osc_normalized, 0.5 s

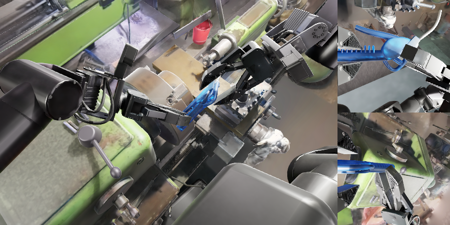R 295 -224 224, 23 73 -64, 74 29 60, 56. L 286 -132 202, -64 -65 -41, -66 20 72, 22. Camera 160 18 662, 33 -26 -91, -62 -79 0

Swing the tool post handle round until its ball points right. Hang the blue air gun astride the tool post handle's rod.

[0.007, 0.031, -0.029, 0.002, 0.004, 0.008, 0.71, 0.000, 0.000, 0.000, 0.000, 0.000, 0.000, 1.00]
